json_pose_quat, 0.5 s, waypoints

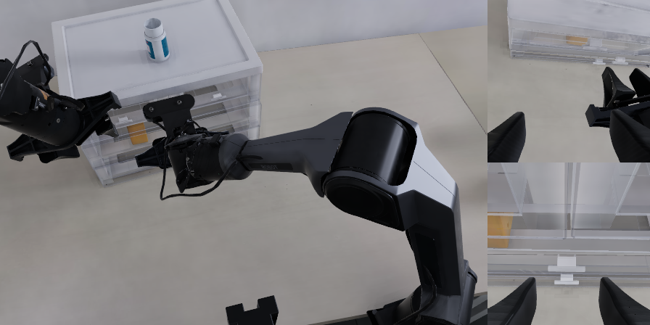R 372 35 115, 70 10 -71, 14 -99 1, 46. L 310 161 236, 35 -23 -91, 18 -93 31, 61. Camera -109 -3 730, 56 -10 -82, -17 -98 0
{"right": {"position": [0.372, 0.035, 0.115], "rotation": [0.025, -0.922, -0.068, -0.380], "gripper": 0.046}, "left": {"position": [0.310, 0.161, 0.236], "rotation": [0.140, 0.969, 0.118, 0.165], "gripper": 0.061}}

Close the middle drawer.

{"right": {"position": [0.332, 0.030, 0.134], "rotation": [0.019, -0.922, -0.068, -0.381]}, "left": {"position": [0.311, 0.162, 0.237], "rotation": [0.136, 0.969, 0.121, 0.166], "gripper": 0.062}}
